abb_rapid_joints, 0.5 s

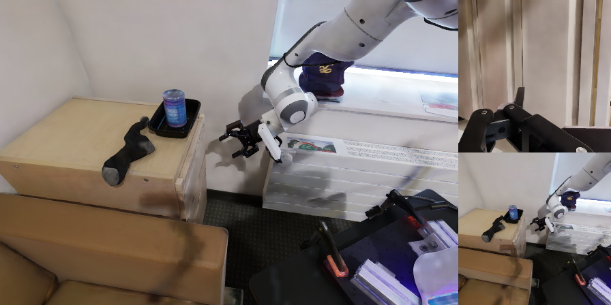R joints -19 65 20 -96 75 140 -56, 632 148 -60, 25 80 -55, 29 48 83, 90. Camera 67 422 480, 67 -34 -66, -42 -91 5
MoveAbsJ [-19.3,65.1,20.5,-96.4,75.3,140.3,-56.4], vmax, fine, tool0;
g_MoveTo 89.6;

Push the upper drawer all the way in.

Stop;
